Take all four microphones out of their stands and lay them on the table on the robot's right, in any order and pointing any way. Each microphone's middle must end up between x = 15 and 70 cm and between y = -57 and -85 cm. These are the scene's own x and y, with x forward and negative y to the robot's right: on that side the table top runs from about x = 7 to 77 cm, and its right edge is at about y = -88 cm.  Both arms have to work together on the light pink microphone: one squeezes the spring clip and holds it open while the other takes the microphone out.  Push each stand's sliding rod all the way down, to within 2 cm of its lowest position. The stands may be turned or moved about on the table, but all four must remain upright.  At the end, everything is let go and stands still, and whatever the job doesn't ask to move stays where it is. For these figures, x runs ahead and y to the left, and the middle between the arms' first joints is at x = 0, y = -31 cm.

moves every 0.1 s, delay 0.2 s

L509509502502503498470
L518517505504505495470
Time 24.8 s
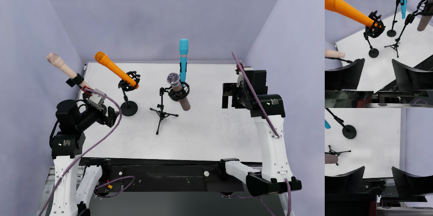C560 R581662354510573568599491496087 L447662347549531581584507446086

L527526507506508493479
L531524510509508491500
L531515514512508490500
L532510516514508490500
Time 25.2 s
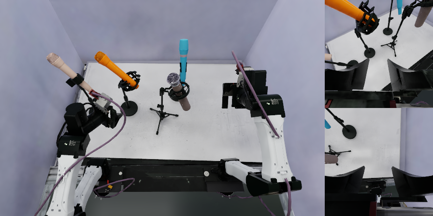C560 R581662354510573568599491496087 L453672347556531577580503440057

L532508518514508490500
L533507517514509490500
L525500515513507491500
L526499515513508491500
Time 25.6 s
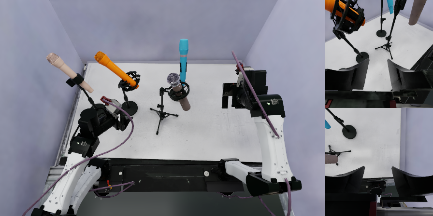C560 R581662354510573568599491496087 L462681349565525572574500433057

L530498515514510490500
L537504515513513489500
L530496509512512491500
L528491510513512489500
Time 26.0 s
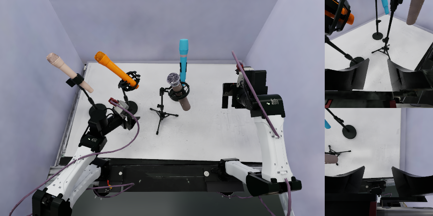C560 R581662354510573568599491496087 L471690353572517567568498427057

L526482509515511488500
L528482510516512487500
L525487506513512489500
L521481504513509491500
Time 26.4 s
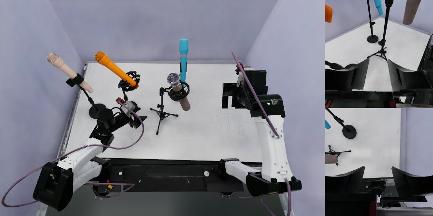C560 R581662354510573568599491496087 L479696358579511560561496421057

L517476503512506492500
L515476502510505494500
L513479503508503495500
L512482505507502496500
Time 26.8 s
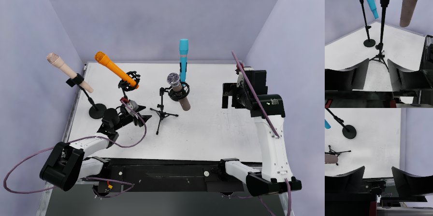C560 R581662354510573568599491496087 L485697360584504555555497416057

L512481507507502497500
L511481508506501497500
L508481508506500497500
L505482506506500497500
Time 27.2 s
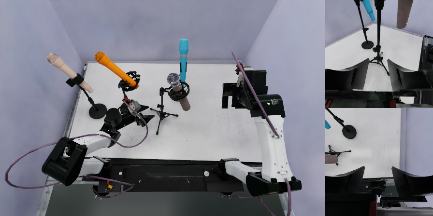C560 R581662354510573568599491496087 L488697360585503552552497415057

L503484505505499497500
L502485505505499497500
L502484505505499497500
L502485504505500497500
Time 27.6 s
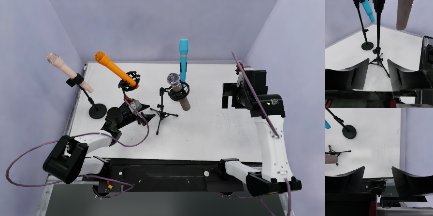C560 R581662354510573568599491496087 L489696361586502552552497414057

L502485504505500497500
L502485504505500497500
L502485504505500498500
L502485503505500498500
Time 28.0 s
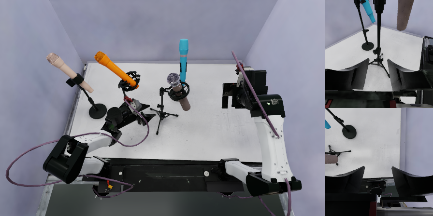C560 R581662354510573568599491496087 L489696361585501552552498415057

L502486503504500498500
L502485503504500498500
L502486503504500498500
L502485503504500498500
L502486503504500498500
L502486503504500498500
L502486503504500498500
L502486503504500498500
L502486503504500498500
L502487503504500498500
L501491501503500498500
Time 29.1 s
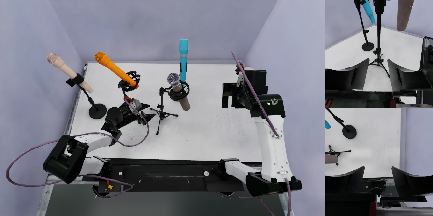C560 R581662354510573568599491496087 L489695361585501552552498415057

L501493500
L500495500
L500495500
L500495500
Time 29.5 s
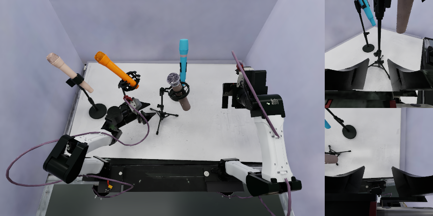C560 R581662354510573568599491496087 L490693362585499552552499415057

L500496500
L507493504
L513491508
L522489514
L526492519
L527496520
L526499520
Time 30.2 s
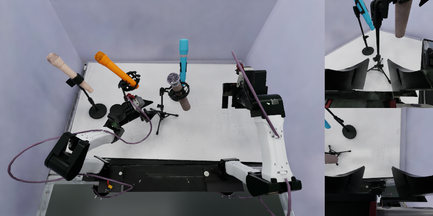C560 R581662354510573568599491496087 L494690363586497551551500414057

L521501518
L517503516
L509504510
L503504506
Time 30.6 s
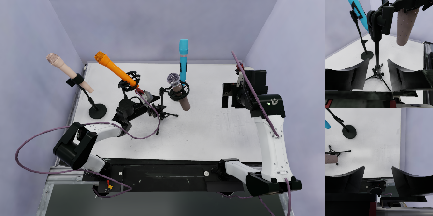C560 R581662354510573568599491496087 L504688369586496550550500414057

L499509501499498501460
L497513499499499501460
L497513499499499501460
L497512498499499501482
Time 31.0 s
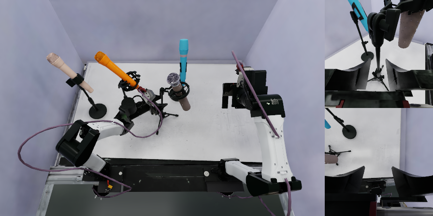C560 R581662354510573568599491496087 L505688371586496551551500414031

L497512498499499501488
L497512498499499501492
L497500498502499499492
L498487498506499497492
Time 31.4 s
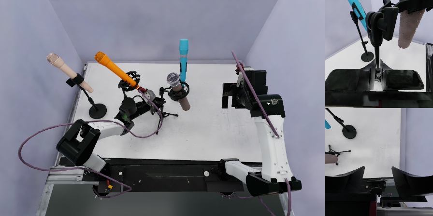C560 R581662354510573568599491496087 L506688371586496551551500414009

L504475492508495494492
L510464485511491491492
L517464474509486489492
L519464469507482489492
L512464476507481488492
L501474490505481491492
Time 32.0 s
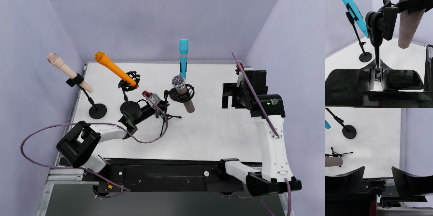C560 R581662354510573568599491496087 L510688367583495555555501416009

L490483502504483494492
L485489509503484496492
L488493506503488497492
L491494503503492497492
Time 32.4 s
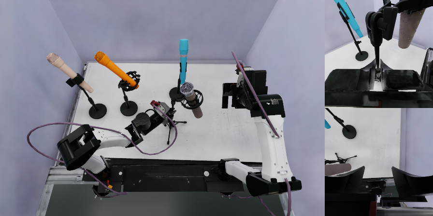C560 R581662354510573568599491496087 L518688358577496564564500423009

L492498501502494498492
L492501501502496499492
L492504501501496500492
L493507501501497501492
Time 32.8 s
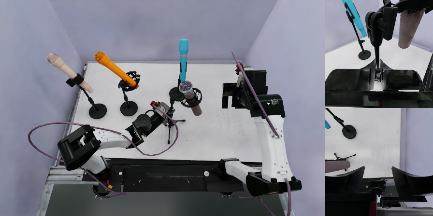C560 R581662354510573568599491496087 L517688358573496569569500427009

L493509501500497502492
L493512501499497502492
L493512501499497502492
L493512501499497502492
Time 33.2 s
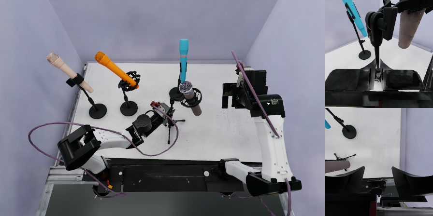C560 R581662354510573568599491496087 L517688358572496569569500428009

L493512501499497502492
L493512501499497502492
L493512501499497502492
L493512501499497503492
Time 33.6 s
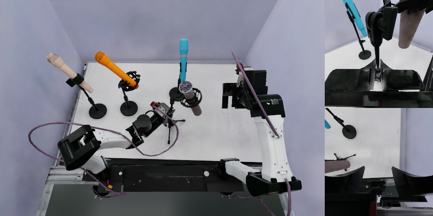C560 R581662354510573568599491496087 L517688358572496569569500428009

L493512501499498502492
L493512501499498502492
L493512501499498502492
L494512500499498502492
L494512500499498502492
L494512500499498502492
L493512500499498502492
L493512500499498502492
L494512501499498503492
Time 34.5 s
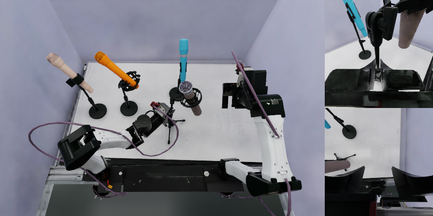C560 R581662354510573568599491496087 L517688358572495570570500428009

L495512500499498503492
L495512500499498503492
L495512500499498503492
L495512501499498503492
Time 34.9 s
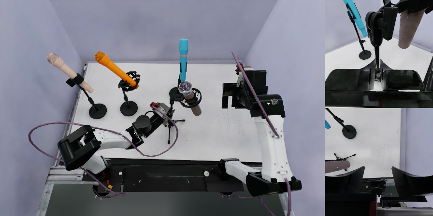C560 R581662354510573568599491496087 L516688358572495570570500428009

L495512501499499503492
L495512501499499503492
L495512500499499503492
L495512500499499503492
L495512500499499503492
L495512500499499503492
L496512500499499503492
R492495493503497500487 L496510500
R483490487505494499487 L498507499498500502492
R474483479509490499491 L498507499498500502540
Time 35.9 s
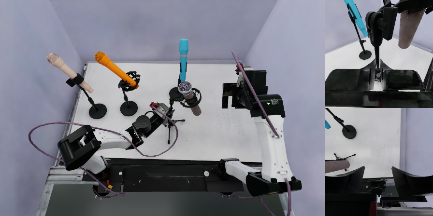C560 R581662354510573568599491496085 L516688358571494570570500429009

R469479474511489499500 L498507499498500502540
R475481475511492499500 L498507499498500502540
R477483477511493499500 L498506499499500502511
R476484480511493498500 L498506499499500502507
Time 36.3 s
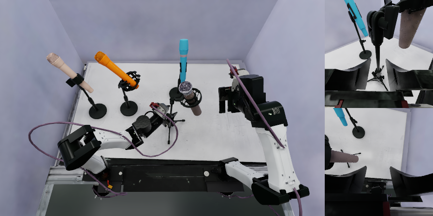C560 R573658349501568573599491508074 L516688358571495570570500429046

R479486484510494498500 L498505499
R478485485512494499500 L492504492
R478483487514494500500 L484504485499502501500
R483485491513497501500 L484502484
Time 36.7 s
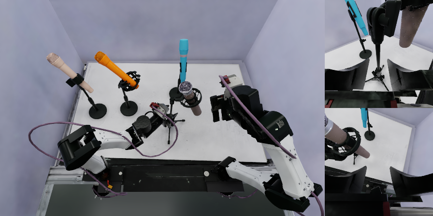C560 R560653340486559580596488525074 L516689358571496570571500429056

R486485495514497502500 L478490480500505499500
R487484499515498503500 L475485476501509499500
R485485500514497503500 L474489475500510500500
R482483500516493504500 L475486479499516501508
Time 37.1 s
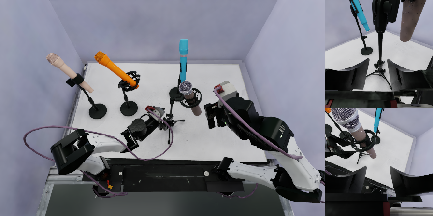C560 R553650335476551583592484536074 L509690354571498570570501429056

R482482502518491504500 L479486484498522503508
R483483503521487503500 L481488487496527506506
R483481504522485503500 L485487485495531506500
R483480507522485503500 L492478484495534506500
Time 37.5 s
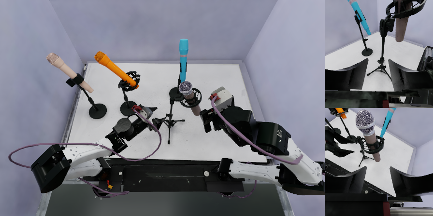C560 R547648333467542584588482544074 L501683350577494564564501423063

R479480508521483504500 L495467484496536504500
R480482507516486503500 L499470482497530503500
R480486512511490503500 L506473484497527502500
R479486513508492503500 L512483487495524503500
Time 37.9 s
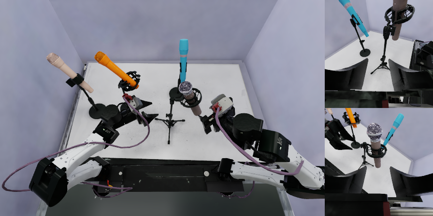C560 R544646334453525585580473553074 L493675352589498545545501411064

R480490514506494503500 L512484495495521503500
R480495513504495502500 L508482500497516502500
R483495508503495502500 L509486498498512501500
R488494504503496503500 L510491496499508501500
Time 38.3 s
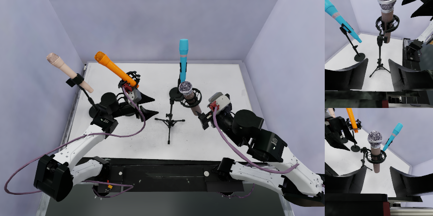C560 R541645338449519584578470554074 L496668352596501526526500404064

R493493502503498503500 L511496496499505500500
R495494502502499503500 L511496497499504500500
R496494501502499502500 L512495498499503500500
R497494502502499502500 L511493501
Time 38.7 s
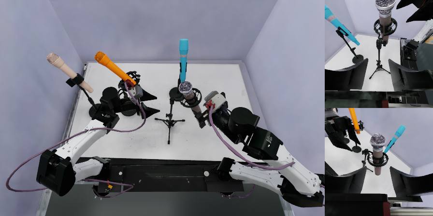C560 R538645339447519583577470556074 L498667352598502520520499402064

R496494501502499502500 L511491502
R496494501502499502500 L507492502
R496494501502499502500 L504492502
R497494502502500502500 L502492501
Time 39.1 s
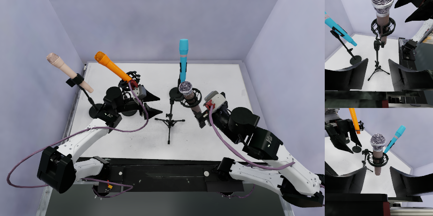C560 R538645339447519582577470557074 L501667351598502518518498402064

R497494502502500502500 L502492501
R497494502502500502500 L502491501
R497494502502500503500 L502491500
R497494502502500503500 L502491500
R497495502 L502492500
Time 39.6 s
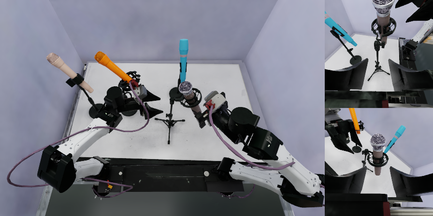C560 R538645339446519582577470557074 L501667352598502519519498402064

R497497501 L502492500
R498497501 L502491500
R498498501 L502492500
R498498501 L502491500
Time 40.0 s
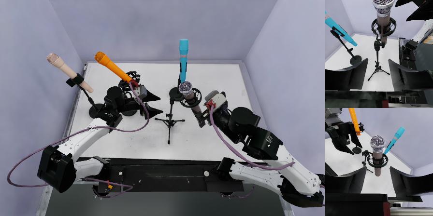C560 R538644339446517583577470556074 L501667352598502519519498402064

R498499500 L502492500
L502492500
L502492500
L502491500
L502492500
L502493500
L502495500
